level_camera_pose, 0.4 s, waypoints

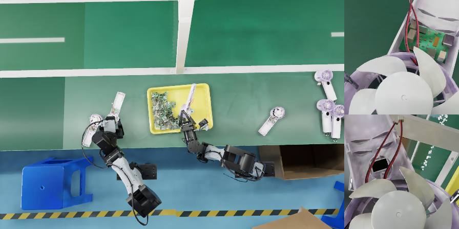R 69 1346 191, -22 0 98, 28 96 6, 63. L -292 1380 153, -7 60 80, 100 0 8, 63. Camera 1475, 0 99 14, 100 0 0
R517836298478500598528596506063 L427845288493560580600500508063

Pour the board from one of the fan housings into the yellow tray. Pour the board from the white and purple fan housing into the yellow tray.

R533839298480516597554584497050 L427845288493560580600500508050
